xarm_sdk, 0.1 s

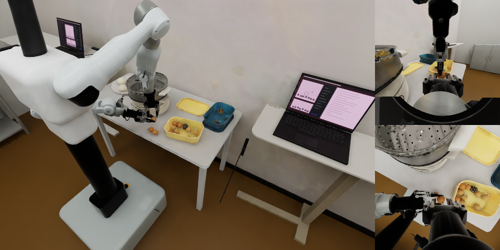R 392 -131 132, 0 0 -100, 53 -85 0, 44. L 389 -136 112, 51 -81 -30, -85 -53 0, 36. Camera -252 -836 913, 61 42 -68, 57 -82 0
right.set_servo_cartesian([392.2, -131.4, 131.8, -180.0, -0.3, 32.3])
right.set_gripper_position(423)
left.set_servo_cartesian([388.7, -135.5, 111.7, 179.8, -72.5, -57.7])
left.set_gripper_position(338)

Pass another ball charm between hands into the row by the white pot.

right.set_servo_cartesian([400.0, -145.9, 138.3, -180.0, -0.3, 31.9])
right.set_gripper_position(431)
left.set_servo_cartesian([384.8, -126.4, 92.4, 179.4, -72.1, -59.2])
left.set_gripper_position(224)
